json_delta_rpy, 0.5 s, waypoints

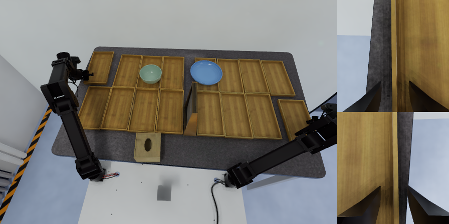R 303 -760 22, 49 1 -87, -2 -100 -3, 31. L 557 519 24, 48 2 -88, 3 -100 0, 31. Camera -135 -31 834, 50 3 -86, 4 -100 -1

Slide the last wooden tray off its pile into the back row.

{"right": {"position": {"x": 1.1, "y": -1.0, "z": -1.8}, "rotation": {"roll": -0.6, "pitch": 0.3, "yaw": -0.3}, "grip": 0.00}, "left": {"position": {"x": 0.9, "y": 0.6, "z": -1.0}, "rotation": {"roll": -0.3, "pitch": 0.2, "yaw": 0.0}, "grip": 0.00}}
